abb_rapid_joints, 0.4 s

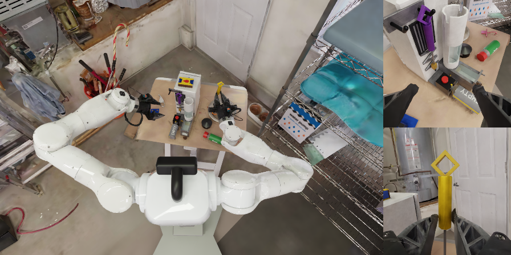R joints -53 -26 24 -119 64 -15 -41, 537 -175 253, 98 20 0, 20 -98 -9, 16. L joints -40 -33 58 -103 -82 15 -32, 453 132 206, 26 -65 -71, -92 -39 1, 77. Camera -152 -43 1199, 45 0 -89, 2 -100 0
T_ROB_R: MoveAbsJ [-53.2,-25.5,24.5,-119.4,63.8,-15.0,-40.6], vmax, fine, tool0;
T_ROB_R: g_MoveTo 16.2;
T_ROB_L: MoveAbsJ [-40.0,-32.8,57.7,-103.2,-82.4,15.3,-32.4], vmax, fine, tool0;
T_ROB_L: g_MoveTo 77.1;

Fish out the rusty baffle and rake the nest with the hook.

T_ROB_R: MoveAbsJ [-58.1,-36.2,18.4,-129.4,51.5,-12.6,-58.2], vmax, fine, tool0;
T_ROB_R: g_MoveTo 0.0;
T_ROB_L: MoveAbsJ [-42.6,-31.3,58.3,-95.9,-77.2,25.4,-37.4], vmax, fine, tool0;
T_ROB_L: g_MoveTo 60.0;
